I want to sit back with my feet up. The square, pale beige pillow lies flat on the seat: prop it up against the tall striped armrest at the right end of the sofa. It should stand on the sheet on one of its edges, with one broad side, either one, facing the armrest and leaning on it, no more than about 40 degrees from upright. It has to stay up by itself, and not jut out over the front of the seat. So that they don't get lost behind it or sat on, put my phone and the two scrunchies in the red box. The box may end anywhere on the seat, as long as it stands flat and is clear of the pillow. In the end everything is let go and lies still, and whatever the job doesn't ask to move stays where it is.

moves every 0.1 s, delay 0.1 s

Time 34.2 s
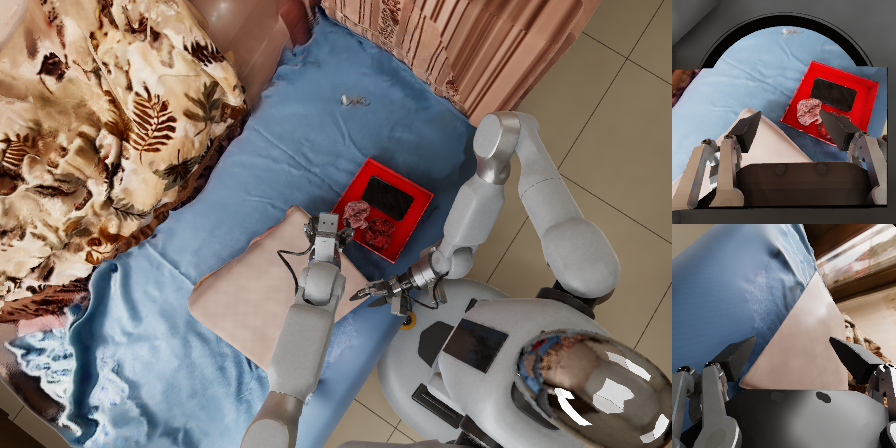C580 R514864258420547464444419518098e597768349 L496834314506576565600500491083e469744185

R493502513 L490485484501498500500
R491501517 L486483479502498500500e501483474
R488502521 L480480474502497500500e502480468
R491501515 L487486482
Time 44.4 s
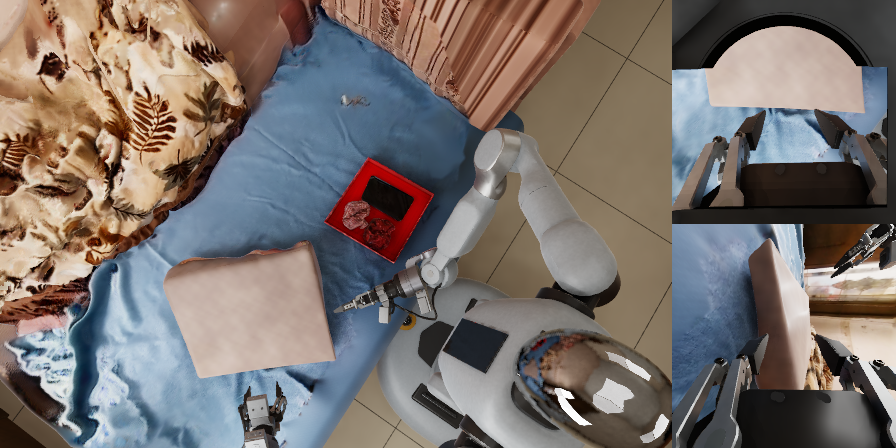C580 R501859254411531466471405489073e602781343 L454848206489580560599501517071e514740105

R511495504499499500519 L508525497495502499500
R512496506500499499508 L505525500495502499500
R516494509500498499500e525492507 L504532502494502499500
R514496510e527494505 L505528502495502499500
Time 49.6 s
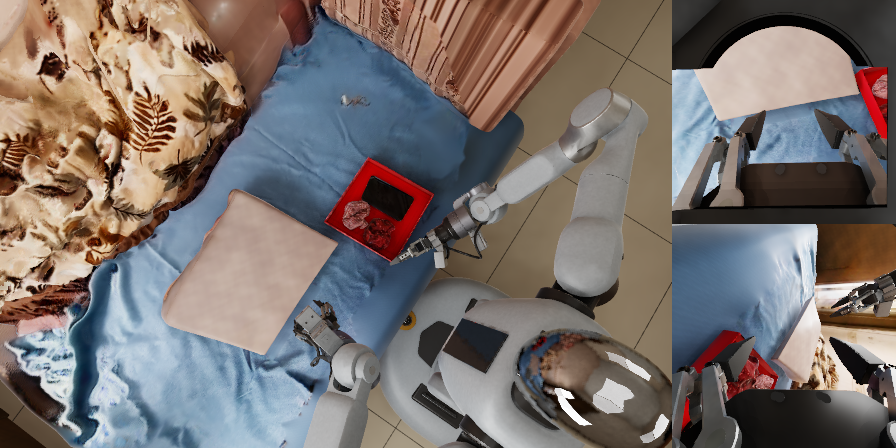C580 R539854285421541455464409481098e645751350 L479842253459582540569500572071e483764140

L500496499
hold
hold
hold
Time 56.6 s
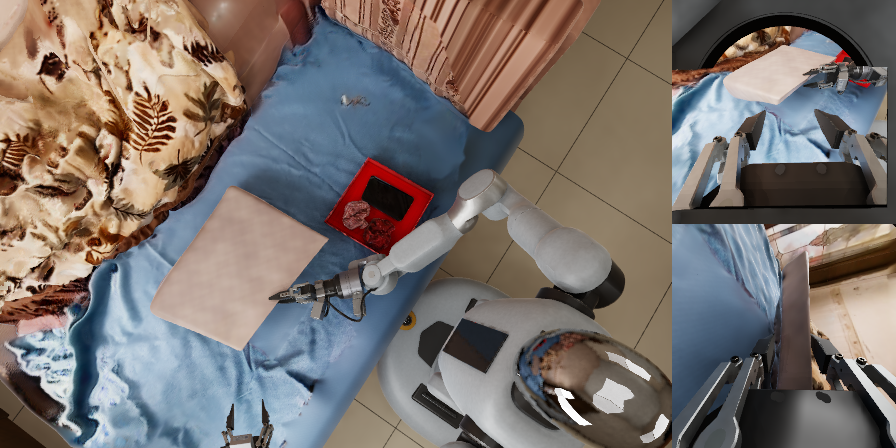C580 R455853261403517481479404518048e596803322 L448819200489554584599500514071e523729101

R485472510491500487490
R486475509492500489490
R489480507493499491490
R489480507493499491490
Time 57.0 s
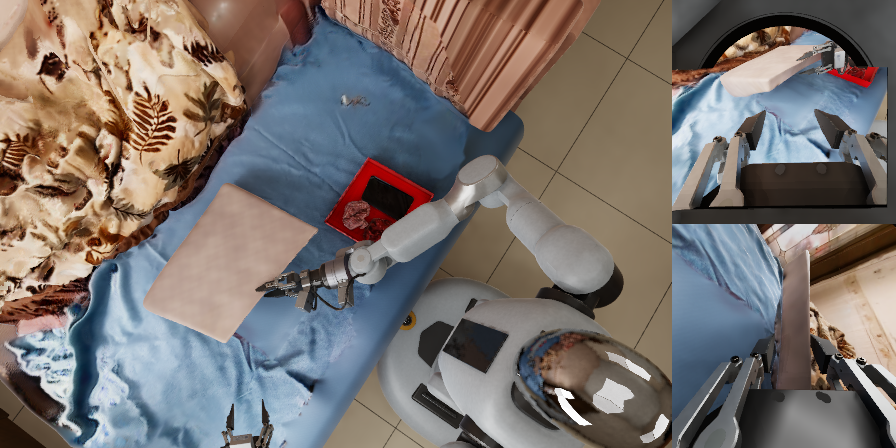C580 R449843266407530478465411529048e593797328 L448819200489554584599500514071e523729101

R488476508493500489490
R489477506493500490490
R490478504493499491490e491492503
R490478504493499491490
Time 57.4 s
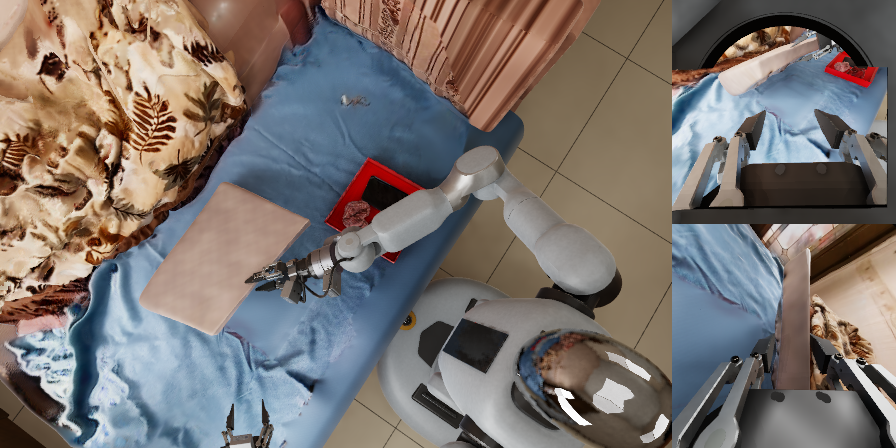C580 R444834270412540475453420537047e589792332 L448819200489554584599500514071e523729101

R488476505492499490490
R486477506492499490490
R484478508493500490490
R480476512491500488490
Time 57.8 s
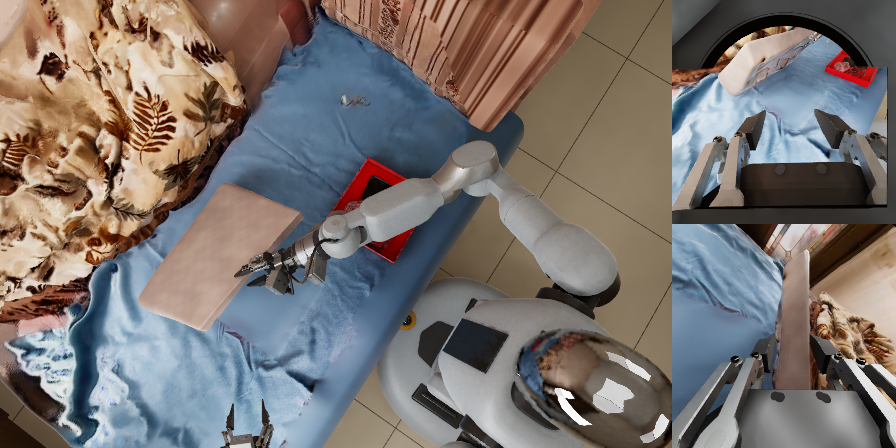C580 R440825272418549470442432545047e583786333 L448819200489554584599500514071e523729101

R476473516489500485490
R474472522488502484490
R475474523488503484490
R482475524488504485490
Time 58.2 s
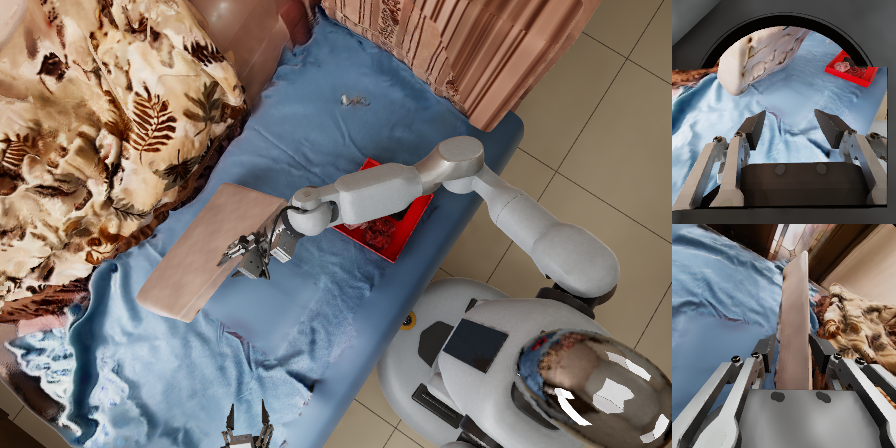C580 R431814278430560462430453554046e571777332 L448819200489554584599500514071e523729101

R487474524488506485490
R498480524488508484468
R506484523488509484484
R513489515489508487500
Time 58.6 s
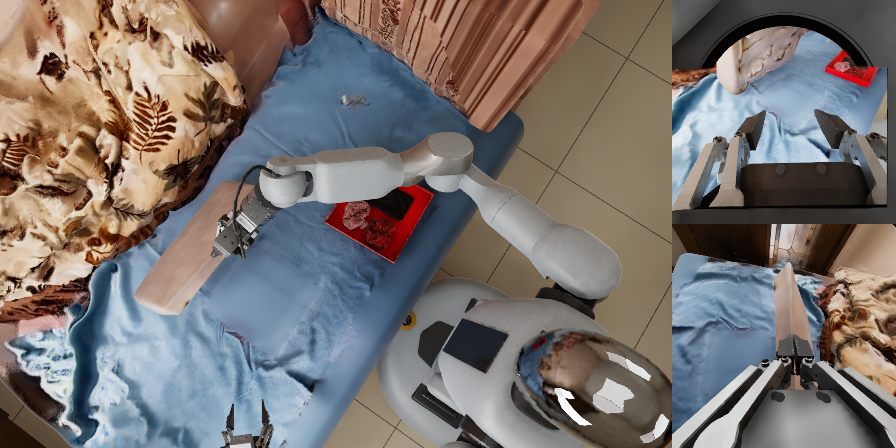C580 R427803286439567457428478566002e561767331 L448819200489554584599500514071e523729101

R500500500500500500500
R500500500500500500500
R505503497497501496500
R504501499498501497500
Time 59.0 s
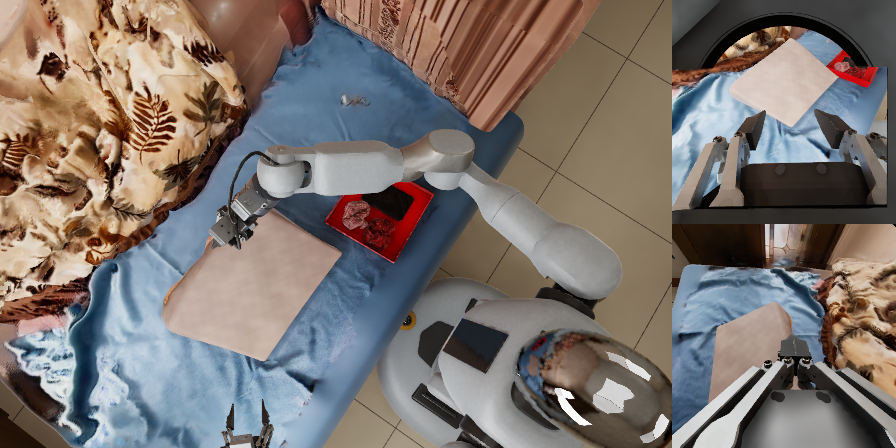C580 R428799289440568457431484570000e561765331 L448819200489554584599500514071e523729101

R503504499
R503505498
R503505497
R512512492503497502540 L492503511499496499500
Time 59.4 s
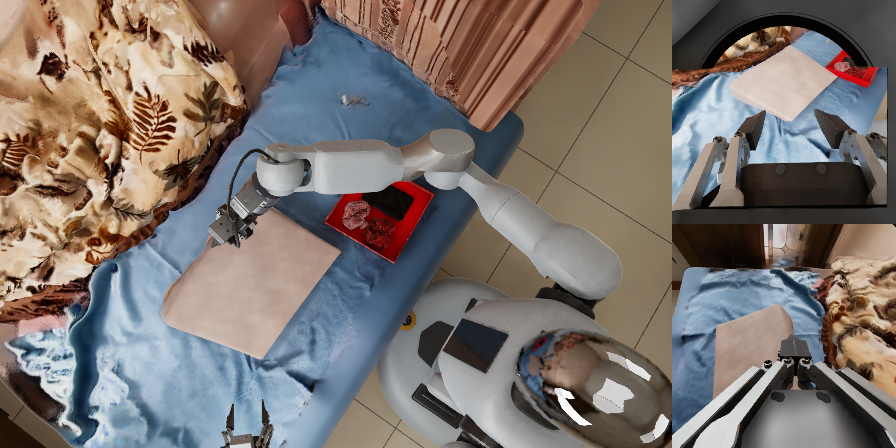C580 R428799290440568457431485571000e561765332 L448819200489554584599500514071e522730101

R520519486507496505540 L484506522497493498500
R524523482508495506540 L483506531496492497500
R523520479508495505540 L482506532496491497500
R522518481508495506540e521509510 L482506532496491497500
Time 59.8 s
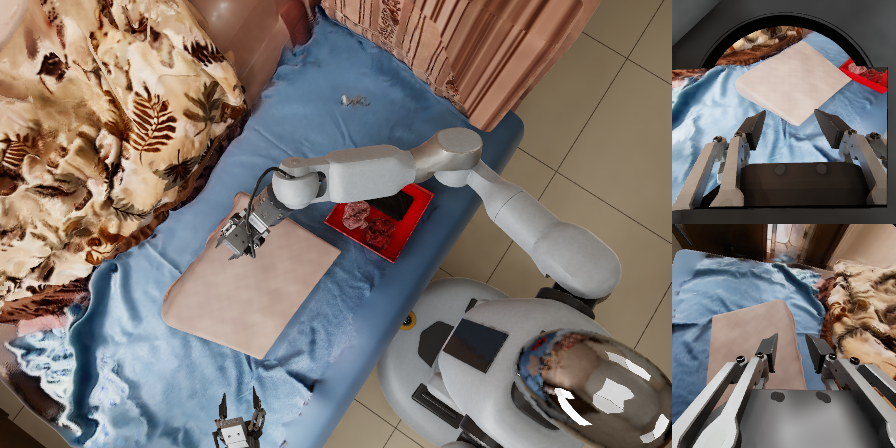C580 R434805286437567461430473566045e568770334 L440822208481558579597498524071e518733103

R515512487505497503540e513502508 L491503520498496498500
R516514488505497503531 L490503519498495498500
R518515487507496505518 L483508522495491497500
R523521483508495505508 L482506532496492497500
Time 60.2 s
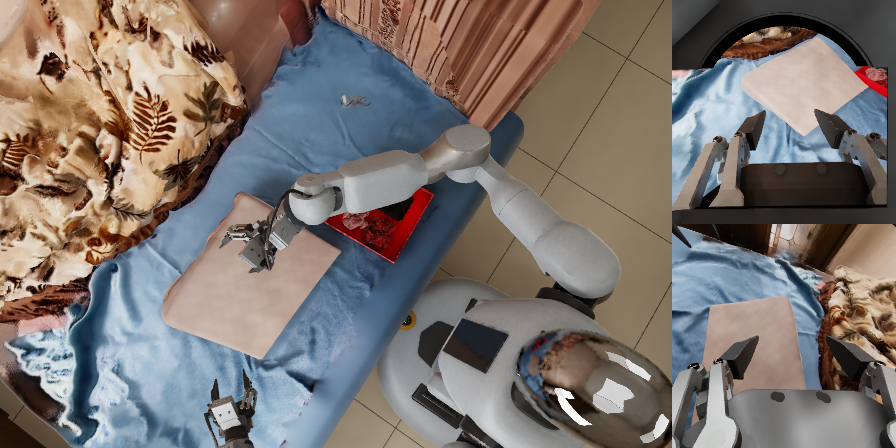C580 R440809282434566465430462561093e573772337 L434824217475563573594496535071e512737106

R516514486504497503500 L490502521498496499500
R516513486504497503500 L488504518497494499500
R518515488507496505500e514503505 L482508521495491497500
R523521483508495505500e516504506 L482506533496492497500
